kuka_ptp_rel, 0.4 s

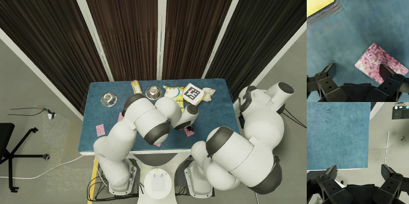R joints -44 -22 0 -148 0 127 -92, 293 -531 250, 0 0 -100, 6 -100 0, 85. L joints -55 26 1 -133 4 160 -76, 305 -164 6, 3 2 -100, -45 -89 -3, 85. Camera -133 39 1189, 48 2 -88, 3 -100 0

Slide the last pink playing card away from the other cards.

L: PTP_REL {A1 -2.74, A2 1.70, A3 -0.39, A4 3.40, A5 0.06, A6 -1.78, A7 -3.10}
L: GRIP(84.5)
